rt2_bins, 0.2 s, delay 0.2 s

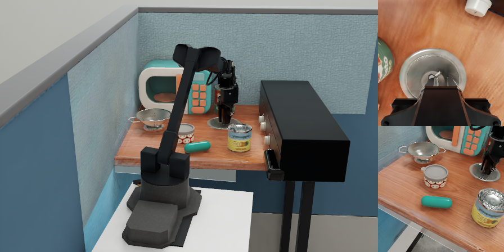R 435 -76 19, -2 0 -100, -87 -49 2, 18. Camera -837 -213 512, 91 18 -37, 19 -98 0

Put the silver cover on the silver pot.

0 128 127 128 128 128 127 255
